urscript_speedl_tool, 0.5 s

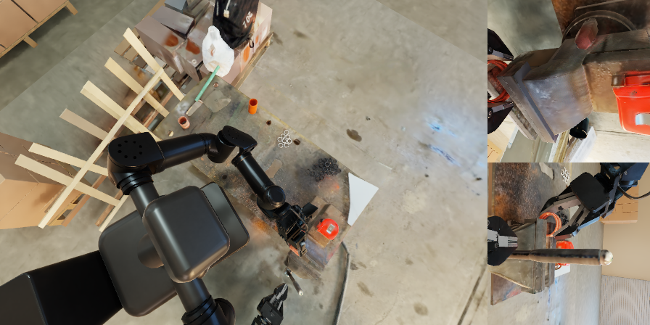R 153 829 -303, 62 32 72, 76 -1 -65, 0. L 216 851 -169, 26 73 -62, 59 -64 -50, 47. Camera 1034, 0 98 22, 100 0 0

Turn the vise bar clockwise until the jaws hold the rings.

speedl(in_tool([-0.001, -0.001, 0.004, 0.01, 0.00, 0.00]), a=5) # right
rq_move(255) # right
speedl(in_tool([0.004, -0.001, -0.002, 0.00, 0.01, -0.01]), a=5) # left
rq_move(244) # left
